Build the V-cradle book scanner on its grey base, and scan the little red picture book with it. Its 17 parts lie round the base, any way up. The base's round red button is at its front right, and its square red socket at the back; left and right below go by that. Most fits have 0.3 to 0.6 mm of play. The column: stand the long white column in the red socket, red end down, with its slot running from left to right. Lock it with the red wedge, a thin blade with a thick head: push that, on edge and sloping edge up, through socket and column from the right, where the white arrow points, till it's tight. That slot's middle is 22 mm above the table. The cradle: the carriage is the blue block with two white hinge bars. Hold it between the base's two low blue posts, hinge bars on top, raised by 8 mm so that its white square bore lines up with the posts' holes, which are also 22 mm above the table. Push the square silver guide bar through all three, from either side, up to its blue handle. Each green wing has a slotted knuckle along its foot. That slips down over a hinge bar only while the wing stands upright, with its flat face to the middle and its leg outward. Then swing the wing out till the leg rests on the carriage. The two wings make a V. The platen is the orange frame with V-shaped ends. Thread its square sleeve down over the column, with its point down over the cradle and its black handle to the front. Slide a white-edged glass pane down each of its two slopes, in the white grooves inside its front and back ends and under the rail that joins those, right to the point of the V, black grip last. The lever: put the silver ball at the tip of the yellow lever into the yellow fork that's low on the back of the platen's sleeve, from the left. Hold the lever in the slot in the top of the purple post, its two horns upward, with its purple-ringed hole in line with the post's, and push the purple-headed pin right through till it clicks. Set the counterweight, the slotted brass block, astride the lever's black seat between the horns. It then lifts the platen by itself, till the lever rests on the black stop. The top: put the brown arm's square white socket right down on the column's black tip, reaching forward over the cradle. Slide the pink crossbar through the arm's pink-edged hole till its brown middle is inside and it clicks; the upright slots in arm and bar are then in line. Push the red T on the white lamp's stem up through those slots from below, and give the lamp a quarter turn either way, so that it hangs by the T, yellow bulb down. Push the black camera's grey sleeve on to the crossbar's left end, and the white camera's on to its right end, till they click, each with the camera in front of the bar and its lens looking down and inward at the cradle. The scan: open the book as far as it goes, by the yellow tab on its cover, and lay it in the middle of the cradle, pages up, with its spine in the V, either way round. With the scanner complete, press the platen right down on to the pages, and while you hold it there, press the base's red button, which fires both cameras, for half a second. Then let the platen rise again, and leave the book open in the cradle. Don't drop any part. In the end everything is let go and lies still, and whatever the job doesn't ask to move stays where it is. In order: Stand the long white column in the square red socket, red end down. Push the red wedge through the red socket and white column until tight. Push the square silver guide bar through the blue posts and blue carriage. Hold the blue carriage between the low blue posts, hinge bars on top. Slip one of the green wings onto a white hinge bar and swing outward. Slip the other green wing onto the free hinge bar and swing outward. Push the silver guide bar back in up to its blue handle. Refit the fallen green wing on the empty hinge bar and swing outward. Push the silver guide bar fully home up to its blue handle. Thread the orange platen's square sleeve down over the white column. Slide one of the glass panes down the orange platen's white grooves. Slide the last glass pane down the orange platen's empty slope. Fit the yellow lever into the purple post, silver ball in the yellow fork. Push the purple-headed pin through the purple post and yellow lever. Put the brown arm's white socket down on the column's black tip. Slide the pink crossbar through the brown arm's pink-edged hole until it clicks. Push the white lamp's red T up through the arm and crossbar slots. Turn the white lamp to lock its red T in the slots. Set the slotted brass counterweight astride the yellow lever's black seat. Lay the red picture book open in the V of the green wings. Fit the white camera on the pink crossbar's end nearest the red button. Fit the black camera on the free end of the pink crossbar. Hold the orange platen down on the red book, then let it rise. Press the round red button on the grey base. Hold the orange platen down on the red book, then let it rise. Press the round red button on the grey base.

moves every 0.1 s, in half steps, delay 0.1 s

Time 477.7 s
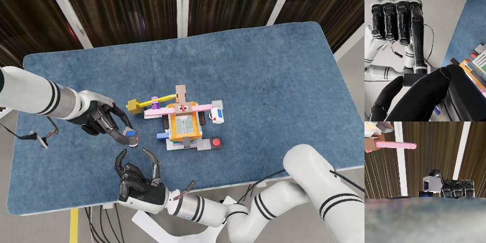C568 R476629284489482598401502489035e571621270 L471625293582541460494576565060e416535246

R499504496
hold
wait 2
R519514490485496506500 L499500506513496490490
R536526485472492513500 L500502512525492481490
R555522497472494514500 L493504519527492481490
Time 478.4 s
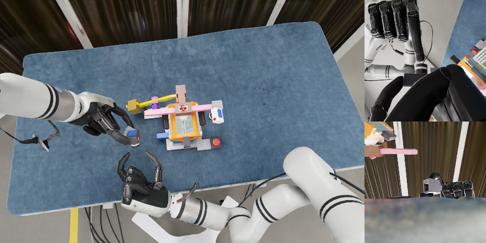C568 R478631282487490599401498487035e572622269 L472626293585539464497572569060e414535244

R569514515474498513500 L497504526526492483490
R560508518481500508500 L497504522520492486490
R558506518483500508500 L495508520518494486490
R566506521479500509500 L493514521518494486490
R571506525479502509500 L495516522518492486490
